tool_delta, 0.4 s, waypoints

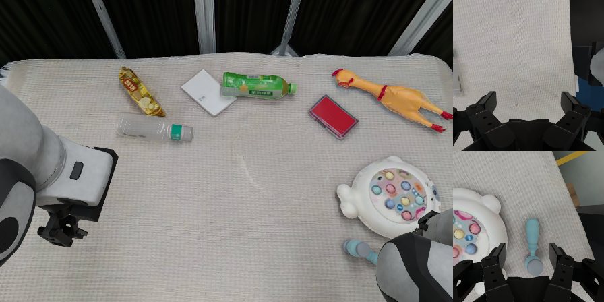R 374 703 68, 8 100 -2, -43 2 -90, 56. L -234 543 128, -1 100 -3, -16 -3 -99, 85. Camera 854, -1 92 39, 100 1 0

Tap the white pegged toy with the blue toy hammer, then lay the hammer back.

R490510501497497497501
